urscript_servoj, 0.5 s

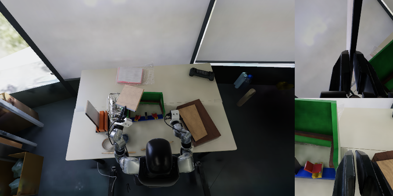R joints -28 -15 -6 -39 53 77 -37, 355 -114 160, 94 11 -34, 12 -99 0, 4. L joints -25 24 23 -48 19 35 -49, 319 173 310, 92 -32 20, -9 -70 -71, 6. Camera -99 42 1175, 49 0 -87, -3 -100 -2
servoj([-0.4915, -0.2630, -0.1091, -0.6815, 0.9306, 1.3461, -0.6423]) # right
rq_move(243) # right
servoj([-0.4337, 0.4260, 0.4025, -0.8395, 0.3264, 0.6110, -0.8612]) # left
rq_move(237) # left

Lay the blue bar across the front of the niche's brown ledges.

servoj([-0.5255, -0.1398, 0.2550, -0.5192, 0.7304, 1.0950, -0.7161]) # right
rq_move(169) # right
servoj([-0.6337, 0.5646, 0.5436, -0.7219, 0.2974, 0.8894, -0.9471]) # left
rq_move(255) # left
